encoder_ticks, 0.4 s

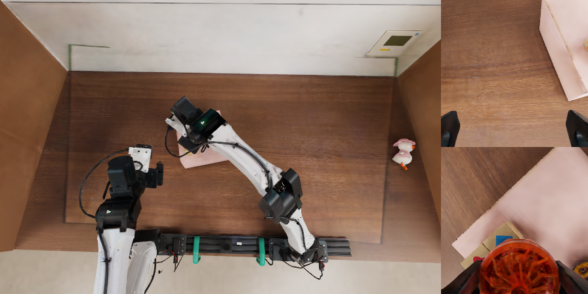R joints 47 128 125 -65 -4 -13, 350 137 175, 19 33 -93, 87 -50 1, 51. L joints 5 46 40 -40 0 11, 253 271 198, 69 7 -72, -4 -99 -13, 80. Camera 66 16 903, 33 2 -94, 3 -100 -1
2584,3506,3468,1310,2003,1903,51,2111,2568,2502,1592,2053,2177,80

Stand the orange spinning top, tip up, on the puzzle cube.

2592,3501,3463,1314,1994,1902,11,2111,2568,2502,1592,2053,2177,80
